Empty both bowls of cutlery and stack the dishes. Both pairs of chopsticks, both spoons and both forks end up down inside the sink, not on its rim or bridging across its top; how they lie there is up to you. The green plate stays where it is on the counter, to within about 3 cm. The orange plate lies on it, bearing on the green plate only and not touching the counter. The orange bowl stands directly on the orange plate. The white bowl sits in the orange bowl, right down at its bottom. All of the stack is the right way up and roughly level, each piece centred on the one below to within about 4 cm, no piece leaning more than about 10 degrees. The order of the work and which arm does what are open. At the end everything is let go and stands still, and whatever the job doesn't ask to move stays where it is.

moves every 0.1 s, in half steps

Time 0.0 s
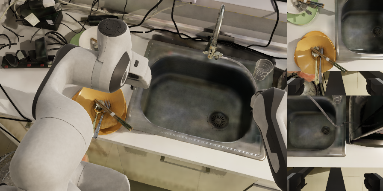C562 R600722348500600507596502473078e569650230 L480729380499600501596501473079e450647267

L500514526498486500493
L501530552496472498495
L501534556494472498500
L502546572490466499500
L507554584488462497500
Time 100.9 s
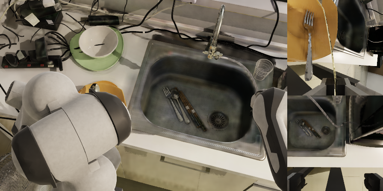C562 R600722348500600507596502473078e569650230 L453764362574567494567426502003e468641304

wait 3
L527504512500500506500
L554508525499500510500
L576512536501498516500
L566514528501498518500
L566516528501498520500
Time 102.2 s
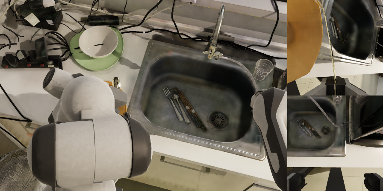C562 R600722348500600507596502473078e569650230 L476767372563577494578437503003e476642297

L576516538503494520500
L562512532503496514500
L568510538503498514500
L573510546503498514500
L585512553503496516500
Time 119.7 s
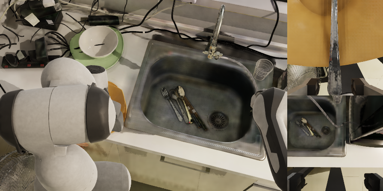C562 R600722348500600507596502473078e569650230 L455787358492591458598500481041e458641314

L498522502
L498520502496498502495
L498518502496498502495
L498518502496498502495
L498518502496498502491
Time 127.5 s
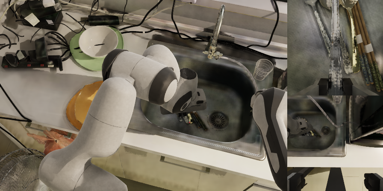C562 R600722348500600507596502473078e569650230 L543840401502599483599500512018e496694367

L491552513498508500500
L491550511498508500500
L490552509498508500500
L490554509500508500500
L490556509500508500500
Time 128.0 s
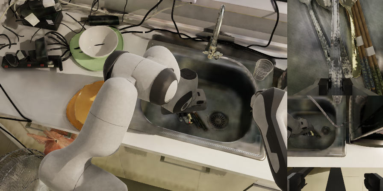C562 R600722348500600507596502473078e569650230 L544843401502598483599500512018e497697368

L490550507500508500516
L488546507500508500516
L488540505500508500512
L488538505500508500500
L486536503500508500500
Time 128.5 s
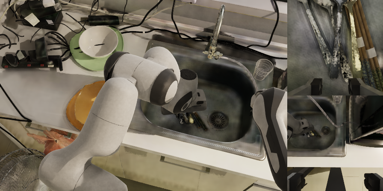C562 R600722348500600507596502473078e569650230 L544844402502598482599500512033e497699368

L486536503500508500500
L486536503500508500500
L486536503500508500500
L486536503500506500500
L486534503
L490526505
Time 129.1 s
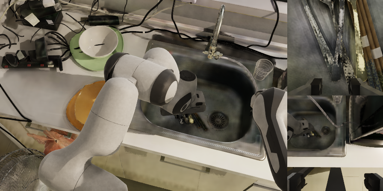C562 R600722348500600507596502473078e569650230 L543847401502598482599500510033e497700369

L492518506
L494510506
L494508506
L494508506
L494508504
L494508504
L494508504
L494508504
L494508504
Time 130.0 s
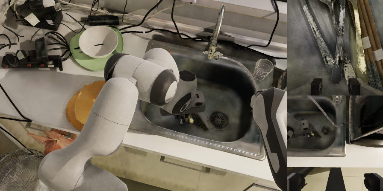C562 R600722348500600507596502473078e569650230 L543848402502598482600500510033e497701369

L494508504
L496508502
L498506502
L500504500
hold
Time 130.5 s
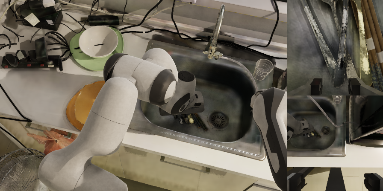C562 R600722348500600507596502473078e569650230 L542849402502598482600500509033e496702370

hold
hold
hold
L498470496
L493442490
L489412485
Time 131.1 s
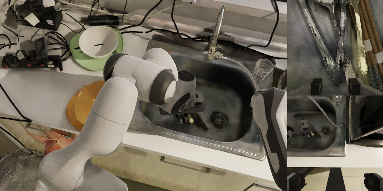C562 R600722348500600507596502473078e569650230 L543847403502599483600499509033e496701369

L487410481
L480394471
L474386465
L472380460
L472398462494500504500
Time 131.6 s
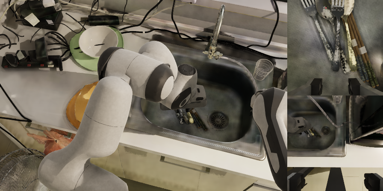C562 R600722348500600507596502473078e569650230 L543833403503599485600498508033e493689366

L470396462494500504500
L468392462496500504500
L468386462
L470402464
L468398464
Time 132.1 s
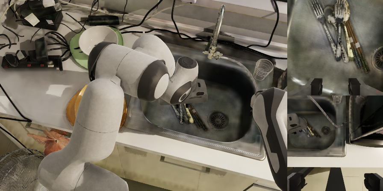C562 R600722348500600507596502473078e569650230 L540818401502599486600499507033e489676360

L466396464
L466388462496498502500
L468406464
R475512510 L468402464
R449524517498498502500 L466398462496500500500
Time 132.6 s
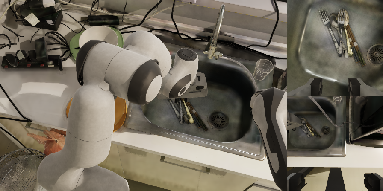C562 R599723348500600507597501474078e569650230 L538803401501599487600500506033e484665353

R423536527 L464392462
R430534528498500504500 L468408464
R426540532498500506500 L458408462498500500500
R424542537498500506500 L450408463
R418548541498500506500 L442404461498500500500
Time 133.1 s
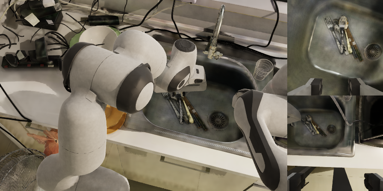C562 R587727351499600506597502476078e570649232 L533788401501599488600499504033e478656343

R432540536498500506500 L448420463
R428542536496500506500 L436426462
R424544537496500508500 L425432458498500500500
R416546539496502508500 L413434459
R430538534498502506500 L426446460
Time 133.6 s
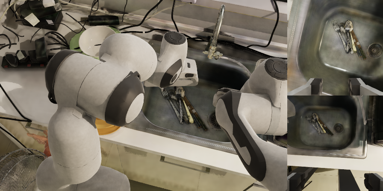C562 R574734355497600505597504478078e572646239 L523777401500599490600500502033e473649333

R426538536498502508500 L418454461498500500495
R422538541499500510500 L411464459500500500495
R413540545499500512500 L401470460500500498495
R426534540497500510500 L418476461
R422536541497502512500 L414480463
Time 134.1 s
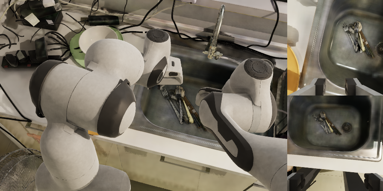C562 R562740359492600504598508480078e573643247 L508773400499600491600501499025e468645325

R418538543497502514500 L412484465500498498500
R411542545499502516500 L404488466
R424536539499502512500 L422490467
R422538541499500514493 L418490467502498496495
R416540541499500518493 L416490467504498496495
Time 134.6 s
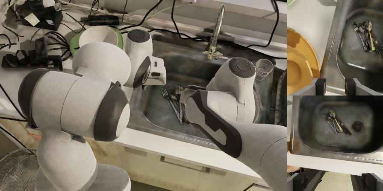C562 R550746364485599505597515481068e574641258 L493772399498600491600501498020e465643321

R409542546499500522500 L408490467504500496495
R424536539499500518505 L424490468
R422540541501498520496 L420490467
R418542543503496522500 L418490469504498496500
R410546543504496526500 L410490469504500498500
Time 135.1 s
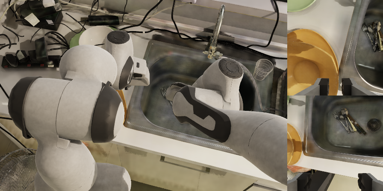C562 R536751369473596506594527481063e574640269 L478772399499600493600501497016e462642318

R426540536501496520500 L426490468
R424542539503496522495 L424490468504500498495
R420542543504496526495 L420490469504502498495
R411544545506496530500 L410492469506502500495
R426540540503496522506 L426492468
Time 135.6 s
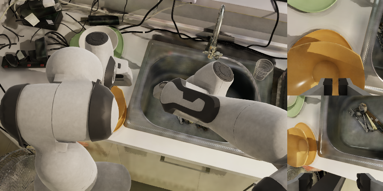C562 R523757373459591507589542483058e571642280 L462772399500600495600500495008e459642316

R424544541505498522495 L424492468
R418546543505498524495 L422492469504502500500
R410548543506498528500 L414492469
R426542538505498522506 L430492468
R424546541505498522496 L428492468504502500500
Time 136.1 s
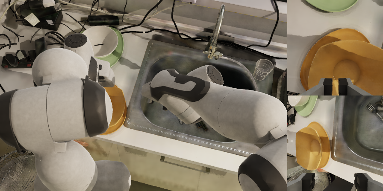C562 R510763377445583508582556486052e568645293 L447772399500600496600500494008e456642316

R422550543505498522500 L428492470
R416552543505498524500 L422494471504502500500
R428548538505500518505 L434494472
R436550534505500512500 L442496473504502498495
R446548529504502508500 L453496477502502498495
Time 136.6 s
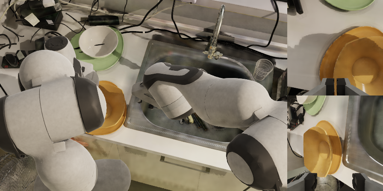C562 R499769381435576509575565488046e564650304 L433772397499600498600501493002e454642315

R451544525504502506500 L461496480
R457538523 L467498482
R463534520 L473498486502500498500
R467530518502502502500 L477498489
R471526516 L479498489
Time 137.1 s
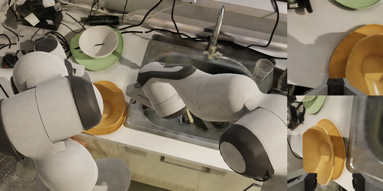C562 R493774383434574509573567488046e562654310 L426772396499600499600501492000e453642315

R473526516 L481500491
R473524516504502502500 L483500491
R473526514 L483502491
R477522513 L487504491
R481520511 L493504490
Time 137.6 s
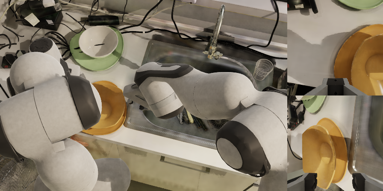C562 R491776384433574509573568488046e561656312 L423771396499600500600501491000e452642315

R485516511 L498504492
R487514511 L502506492
R489512511 L502506492
R489512511 L502506492
R489512511 L502506492
R488512509 L502506492
R488512509 L502506492
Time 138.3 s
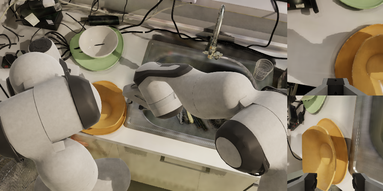C562 R490777384433574510573568489046e561656313 L422771396499600500600501492000e452642315

R488512509 L502504492
R490510507 L504502494
R492508506 L506500496
R492508506 L506500496
R492508506 L506500496
R492508506 L506500496
R492508506 L506500496
R492508504 L506500496
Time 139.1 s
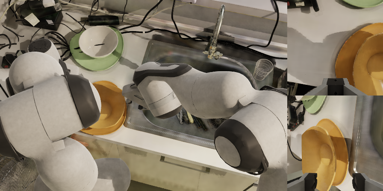C562 R490777385433574510573568489046e561657314 L422772395499600500600501492000e452642315

R492508504 L506500496
R494506502 L506500496
R496502502 L506500498
L506498498
L504498500
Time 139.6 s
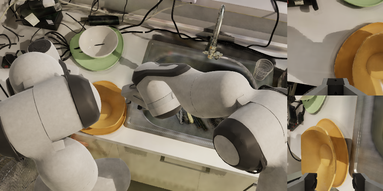C562 R489778385433574511573568489046e560658315 L422772395500600499600500492000e452642315

L504498500
L504498500
L504498500
L504496500
L504496500
L504496500
L504496500
L502496500
R480522501 L502496500
R458544503500502502500
R454548503
R450558505
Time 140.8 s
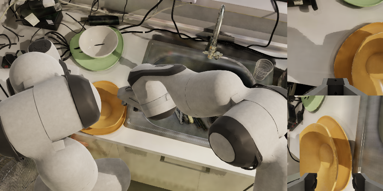C562 R484782384433573511572568488046e558661318 L423772395500600499600500492000e452642315

R451558511
R457550515
R461540516
R471526514
R479516513
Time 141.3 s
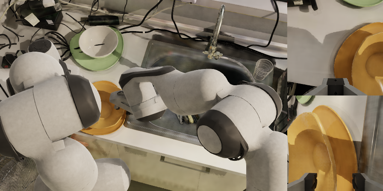C562 R477791385433573511572568488046e553668324 L423772395500600499600500492000e452642315

R489506511
R492500508
R496496506500502500491
R498494506500502500491
R498494504500502500483
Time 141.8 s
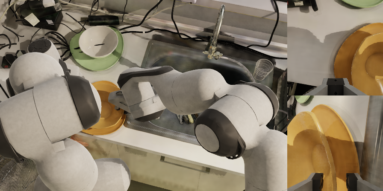C562 R476793386433573511572568488031e552670325 L423771395500600499600500492000e452642315

R498494504500502500483
R498494502500502500483
R498494502500502500492
R498496502500500500491
R500496502500500500493
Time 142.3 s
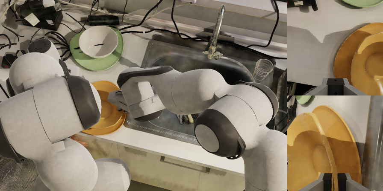C562 R476792386433573512572568488007e552670325 L423771395500600499600499492000e452642314

R500496502500500500495
R500496502500500500495
R504474500500500508493
R508450500501500514493
R512426499503500520494
R520406499504498526494
R524418495503498520495
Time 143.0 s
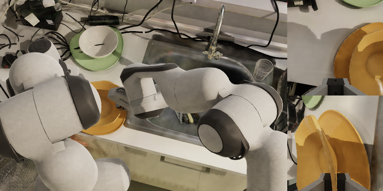C562 R475787388428568514567573488006e554668324 L423771395500600499600499492000e452642314

R525436488501498514495
R521454485501496510495
R513464481500496508495
R511468483500496508495
R511466485500496506495
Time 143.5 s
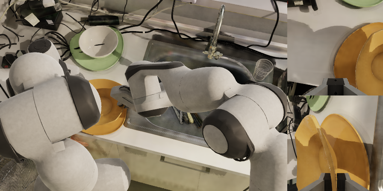C562 R477784388427567514565575488006e556666323 L423771395500600499600499492000e452642314

R511466487500496506495
R511466489500498506495
R511466489500498506495
R511466489500498506495
R511466489500496506495
R511466489500496506495
R511466489500498506495
R510470491
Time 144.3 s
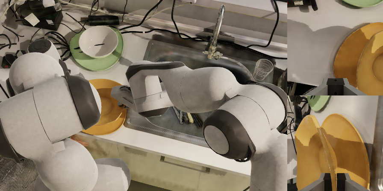C562 R477783387426566514565575488006e557665322 L423771395500600499600499492000e452642314

R510472491
R508474492
R508474492
R508474494
R508474494
R508474494
R508474494
R508474494
R510476495
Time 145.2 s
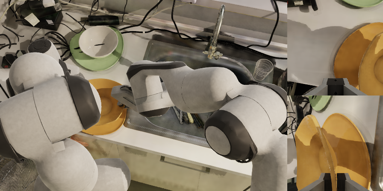C562 R477782387425565514564576488006e557664321 L423771395500600499600499492000e452642314

R508482496
R506490496
R502498496
hold
hold
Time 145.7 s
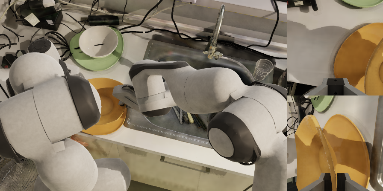C562 R478780386425565514564576489006e558662320 L423771395500600499600500492000e452642314

hold
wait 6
R525502490500490500495
R553502477500482500495
R572504470500476500495
R590500463500472498495
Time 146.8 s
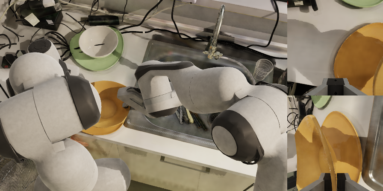C562 R484781384423563508563578493006e561661319 L423771395500600499600500492000e452642314

R598498458502470496495
R590494457502470496495
R589494455502470496495
R589494453502468496495
R585496455502470496495
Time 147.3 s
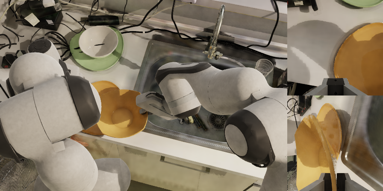C562 R500781377422563495563578504006e568657316 L423771395500600499600500492000e452642314

R588500457502470496495
R590502457502468496495
R586504459502470496495
R572518466502476496495
R554528473502480496495
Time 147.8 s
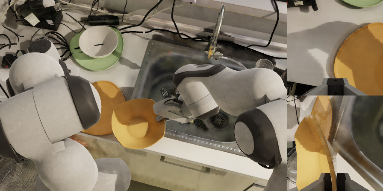C562 R514783371424563483561578513006e573655314 L423771395500600499600500492000e452642314

R539534478502484496495
R529534482500484496495
R523536489500486496495
R518532495498488496495
R514534499500492494495
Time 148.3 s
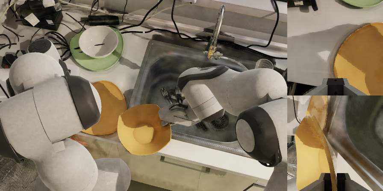C562 R518786367425563480561577517006e574655314 L423771395500600499600500492000e452642314

R510534501499492490495
R510536503501492488495
R508538506503494484495
R508542506503494482495
R504542506503494482495
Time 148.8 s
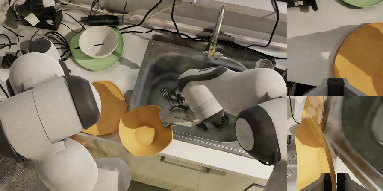C562 R520788367427566480563575518006e573655315 L423771395500600499600500492000e452642314

R500538504503494484525
R500532502501494486525
R500528504501496488522
R502526504499496490500
R502526504499496490500
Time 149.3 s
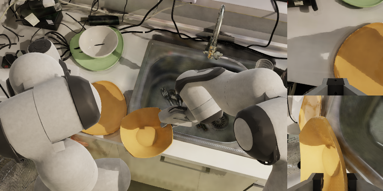C562 R520789367429567481565574519029e573656316 L423771395500600499600500492000e452642314

R502526504499496490500
R502526504499496490500
R502526504499496490500
R502526504499496490500
R500524504499496490500
R498520506498498492500
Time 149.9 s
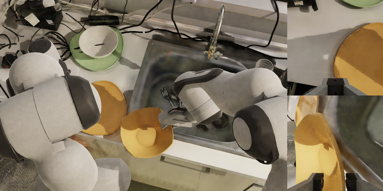C562 R520791367431570479567572521029e572656316 L423771395500600499600500492000e452642314

R496512508
R499508510
R501504510
R501504510
R501504510
R501504510
R501504510
R501504510
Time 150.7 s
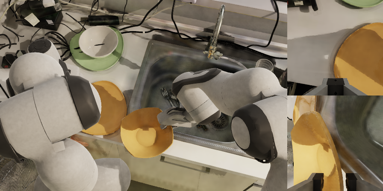C562 R520792367432571479567571521029e572657317 L423771395500600499600500492000e452642314

R500504508
R498502504
hold
hold
hold
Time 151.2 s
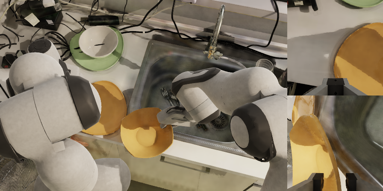C562 R520793368433571479568571520029e572657318 L423771395500600499600500492000e452642314

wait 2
R520476507
R539456516
R551438519
R526422533504504496509
R499414544505506490509
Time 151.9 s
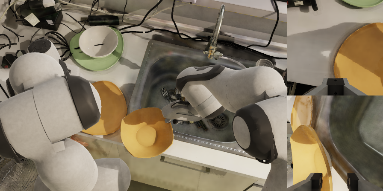C562 R525789373435573480571568520035e572656316 L423771395500600499600500492000e452642314

R477418543505506488505
R457428547507506484508
R445440549507506480508
R443450547507506480506
R437456548507506484506 L500512496500496502500
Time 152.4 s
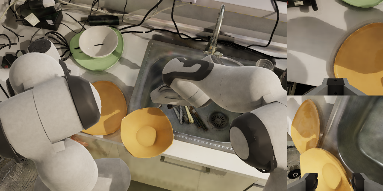C562 R517778384444581485579558519045e569654312 L423772395500600500600500492000e452642315

R435460550505506486506 L502524492500492502500
R437468548505506488505 L501532488500490500500
R431482548502506494500 L501540486500488500500
R425496547500506500500 L499546486498488500500
R425508545 L497548488498486500500
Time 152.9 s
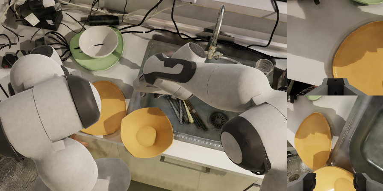C562 R503772392449585489583553518049e564655313 L423775392500600501600500499000e452642315

R420520541498504508500 L497552490498486500500
R416526537499502510500 L496554492498484500500
R416528533497502512500 L498552492498484498500
R421536525497504512500 L498550492496486498500
R433540518499504510500 L498546492496488498500
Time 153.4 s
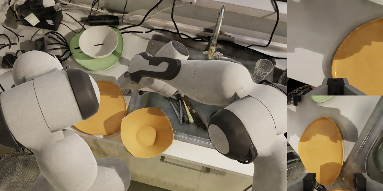C562 R489777397446583488581555517049e559663320 L424782389500600501600500508000e451643320

R445540511498504508500 L498542496498488500500
R454534507498504508500 L498538498498490500500
R462524506498504508500 L498534498498492500500
R470512506498506508500 L498528500498494498500
R480502507498506508500 L498528500498494498500
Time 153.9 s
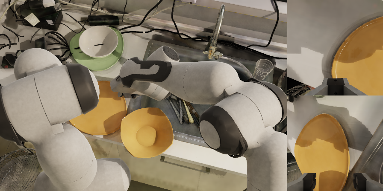C562 R482784397445583488581556517049e556668325 L423785388500600501599500513000e450644324

R486494507498506508500 L500530498498494498500
R490490505498504508500 L500534498498494498500
R492490504498504508500 L502536496498492500500
R492490502498504508500 L502538496498494500500
R492490502498504508500 L502536498498494500500
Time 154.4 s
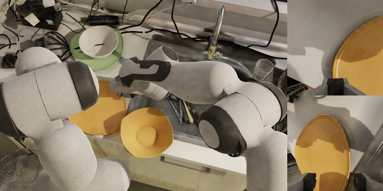C562 R482784398445583488581556517049e556669326 L423788387499600501598500518000e450645326

R492492502498504508500 L502530500
R492492502498504506500 L502524504
R492492500498504506500 L502518506
R492492500498504506500 L504516506
R492492500498504506500 L504516506
R492492500498504506500 L504516506
